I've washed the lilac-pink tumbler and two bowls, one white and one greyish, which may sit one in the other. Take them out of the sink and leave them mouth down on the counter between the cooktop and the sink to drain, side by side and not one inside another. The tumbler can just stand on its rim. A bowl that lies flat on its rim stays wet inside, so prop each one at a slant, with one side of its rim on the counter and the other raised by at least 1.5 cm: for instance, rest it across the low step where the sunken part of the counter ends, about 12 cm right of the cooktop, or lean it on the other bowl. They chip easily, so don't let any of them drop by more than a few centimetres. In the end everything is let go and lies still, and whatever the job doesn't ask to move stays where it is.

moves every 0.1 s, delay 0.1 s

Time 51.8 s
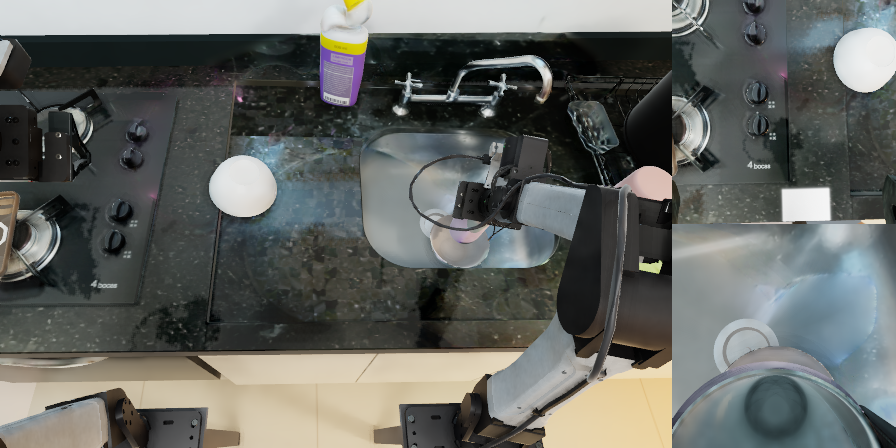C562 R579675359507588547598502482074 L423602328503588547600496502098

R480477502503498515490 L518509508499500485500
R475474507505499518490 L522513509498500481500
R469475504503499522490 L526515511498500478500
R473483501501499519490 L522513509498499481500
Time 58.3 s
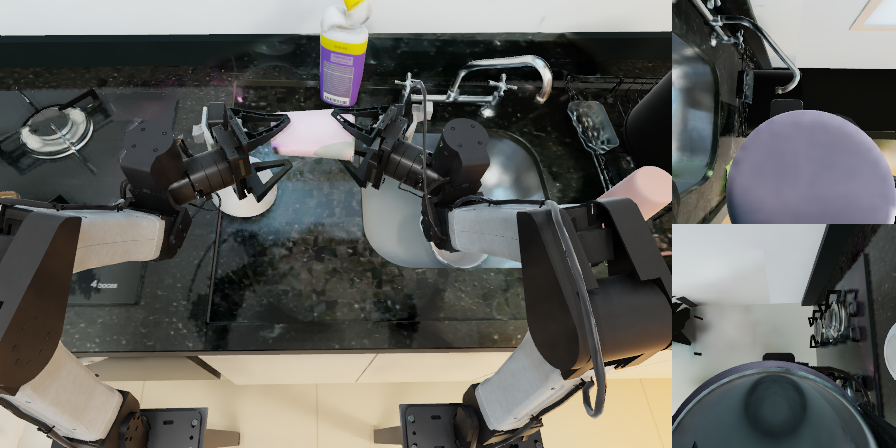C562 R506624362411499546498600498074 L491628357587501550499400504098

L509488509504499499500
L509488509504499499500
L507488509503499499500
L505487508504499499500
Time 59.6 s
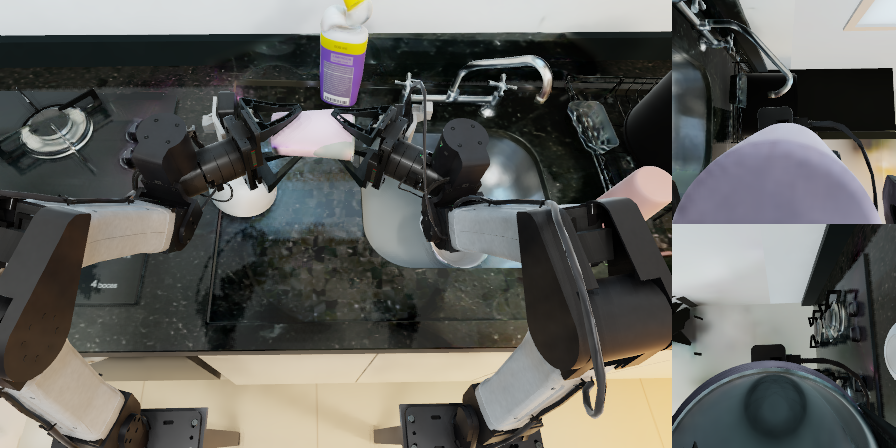C562 R506624362411499546498600498074 L495625360586499551499400501098

hold
L500499500500500500492
L500499500500500500492
L500499500500500500484
L500499500500500500484
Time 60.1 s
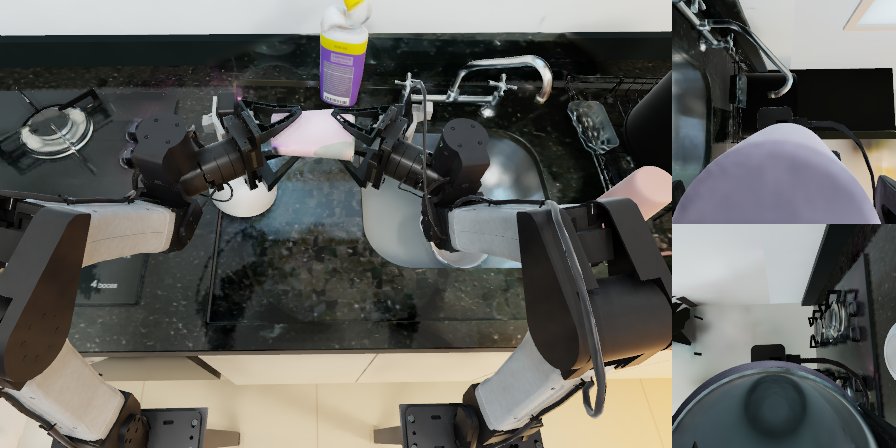C562 R506624362411499546498600498074 L495625360586499551499400501088

L500499500500500500484
L500500500500500500484
L500500500500500500484
L499500500500500500484
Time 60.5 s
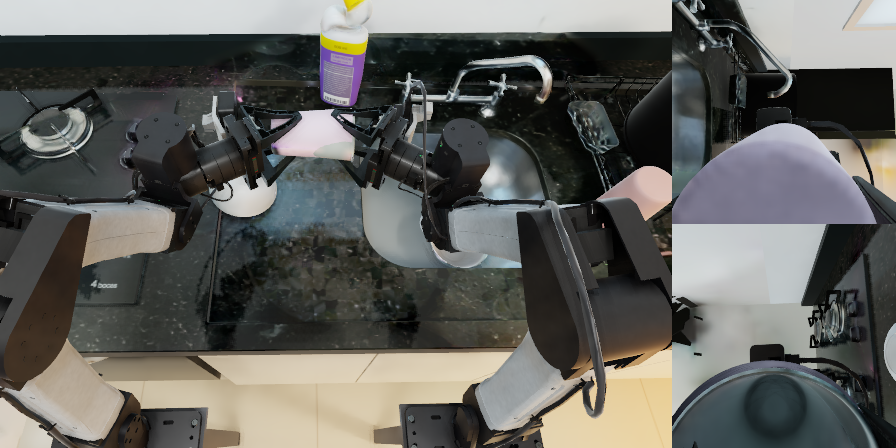C562 R506624362411499546498600498074 L495625360586499551499400501067

L499500500500500500492
L500500500500500500492
L500500500500500500492
hold
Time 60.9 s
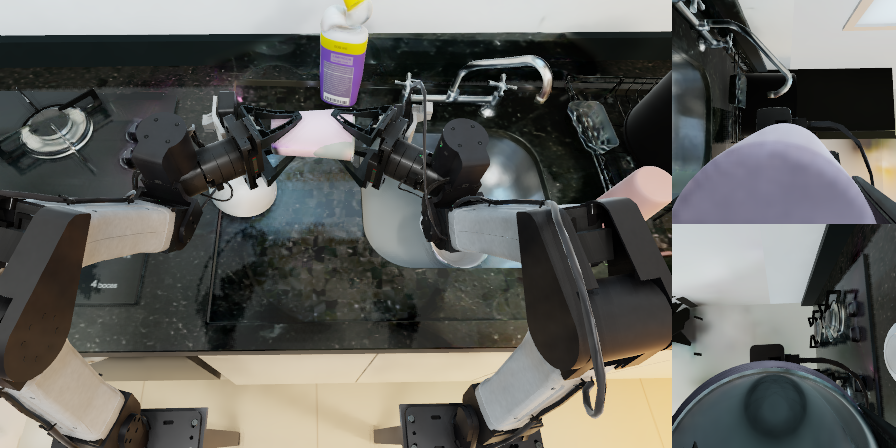C562 R506624362411499546498600498074 L495625360586499551499400501066

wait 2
R500499500500500500525
R500499500500500500525
R500499500500500500515
hold
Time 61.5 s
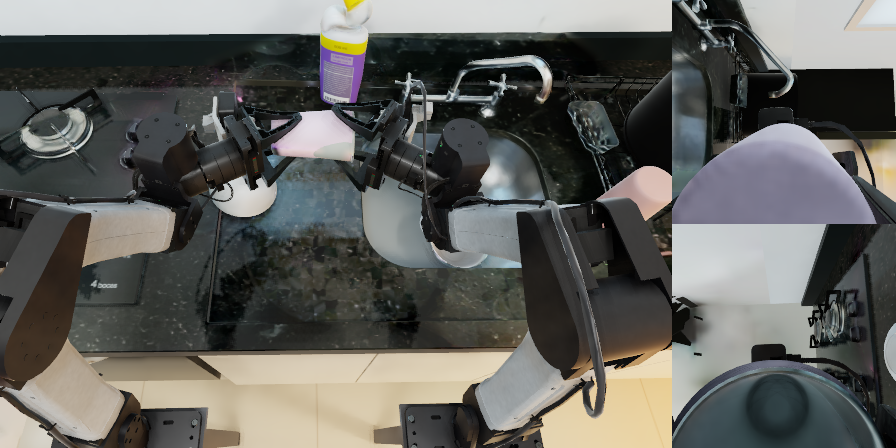C562 R506624362411499546498600498097 L495625360586500551499400501066

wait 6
R514499496
R528499491
R529501489
R532507488497499497500
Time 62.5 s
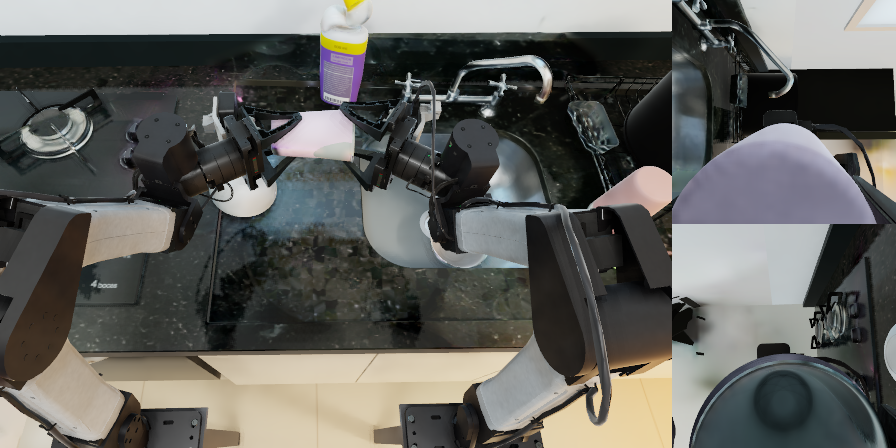C562 R510623361412499547498600499097 L495625360586500551499400501066

R533512486495498494500
R533519488494498487500 L499504496501500508490
R529523490495497483500 L499509492501500516490
R523521496499495479500 L499506489504500522490
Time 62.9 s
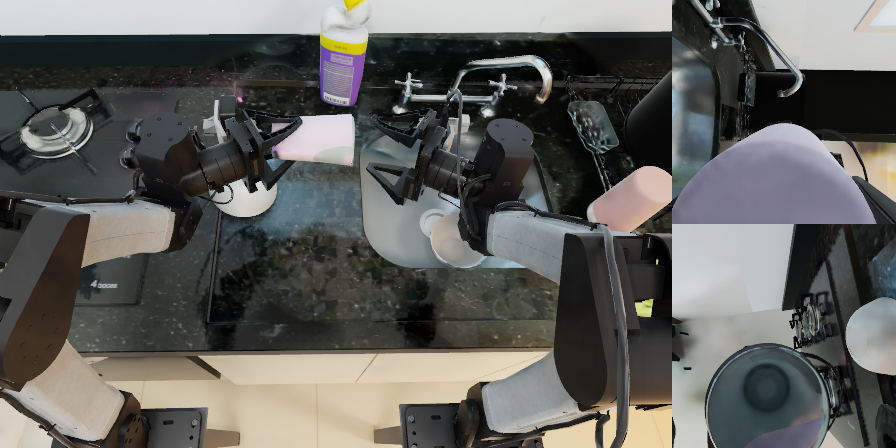C562 R521630358413514547505598482097 L494630359586507550504400508066

R523514504504495477500 L500492489512502523490
R523513507507495476493 L502487490516503524490
R525518510506496475493 L501490492516503524490
R526525512503497474489 L500495492514503525490
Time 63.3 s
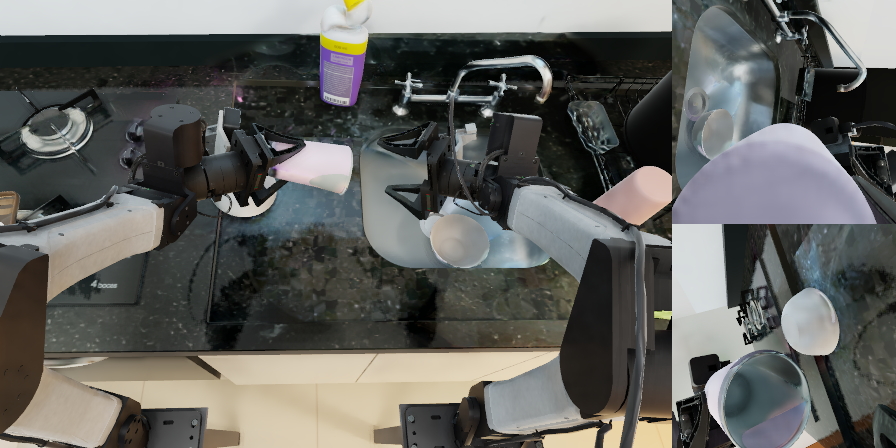C562 R528638355416537540526592470093 L494636354582532548529405513066

R528533513500497474492 L500497493513503525490
R528539512496498474488 L500497494512503526490
R529541512494498474492 L500496495512503526490
R529541511493499474488 L499496496511502525490
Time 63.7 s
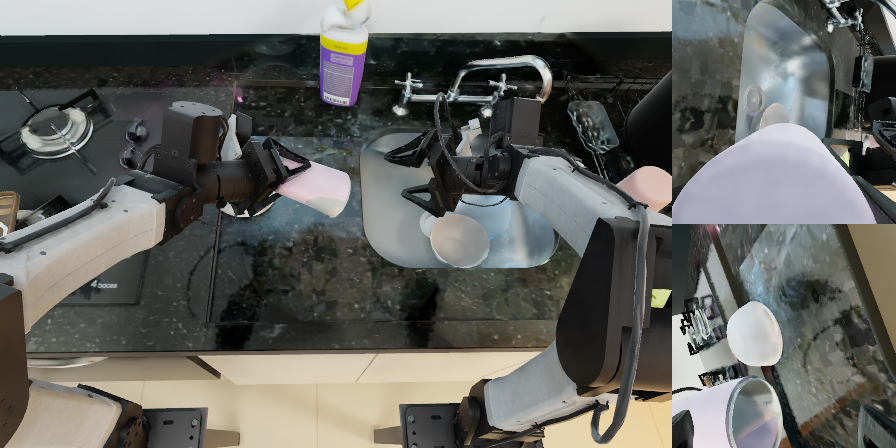C562 R534646356426557534547581467078 L493641349571553545555417511066

R530542510492499474492 L497497496511502525490
R529543508490499475488 L497499496509501525490
R529544507489499475492 L496500496509501526490
R529544507489499475488 L496500497508501526490
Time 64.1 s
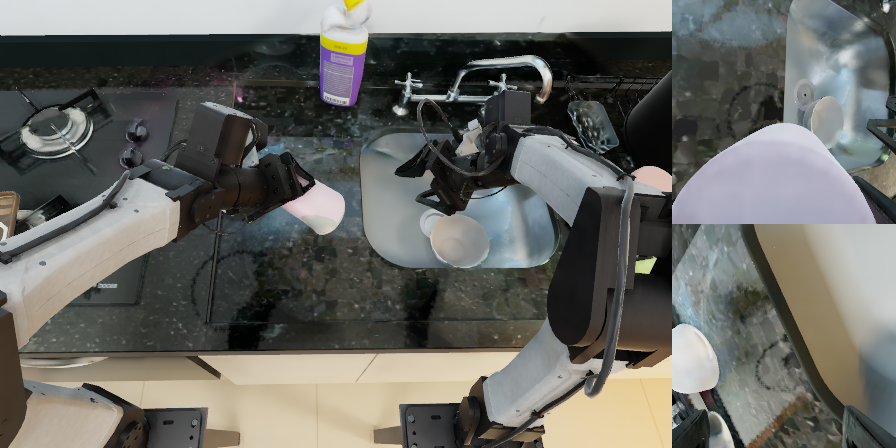C562 R541656358442576527565564460063 L493646346556570544576436507066

R527544505488499475492 L495503498507500526490
R525543504487499475488 L494506499506500527490
R525544503487499474492 L494512498505499528490
R526544503486499474488 L493515498504499528490
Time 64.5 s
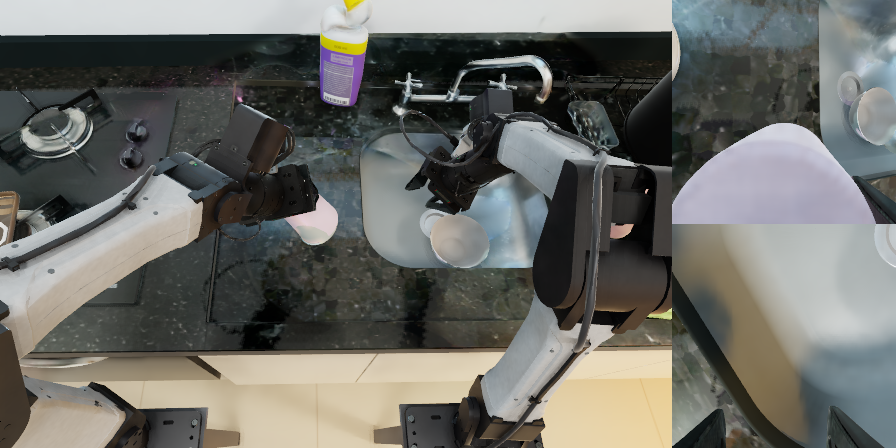C562 R548667360461590517578543455048 L493648342537582545591458503066

R527544502486500474491 L492515498504499528490
R528544501486500474492 L491514500505498528490
R527543500486500474500 L492513501505498528490
R525540500486501476500 L492514503505498520490
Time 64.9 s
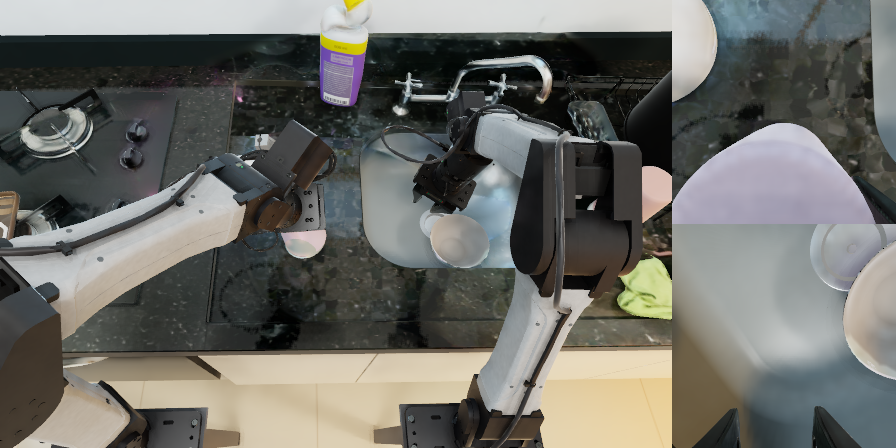C562 R553678361483598506586517453035 L492654340514589543599484501066

R523536500488501478500 L493513506504498512490
R521531500490502481500 L492512505504498507490
R516523498493502486500 L493510502502498505490
R513521498494502488500 L492509498500499505490
